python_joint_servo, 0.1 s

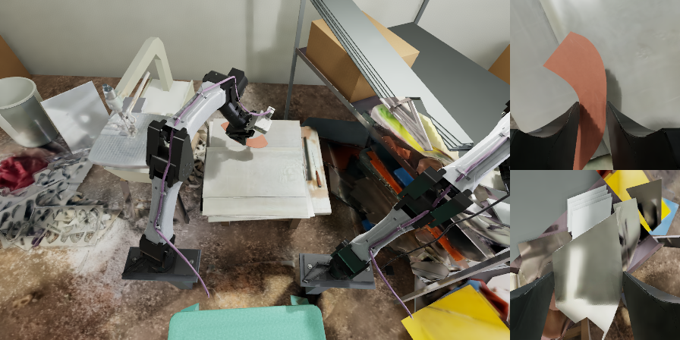R joints -53 111 137 -89 37 43, 167 -626 315, -27 -65 -71, -95 29 9, 74. L joints -24 126 120 -77 32 85, 390 33 132, -12 -53 -84, -94 34 -8, 29. Camera -173 2 879, 51 0 -86, 3 -100 2
right.servo_j([-0.917, 1.937, 2.387, -1.561, 0.647, 0.750])
right.gripper.move(0.074)
left.servo_j([-0.411, 2.202, 2.100, -1.348, 0.561, 1.490])
left.gripper.move(0.029)

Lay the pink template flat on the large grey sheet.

right.servo_j([-0.850, 1.830, 2.343, -1.554, 0.649, 0.635])
right.gripper.move(0.033)
left.servo_j([-0.392, 2.274, 2.144, -1.283, 0.561, 1.296])
left.gripper.move(0.000)
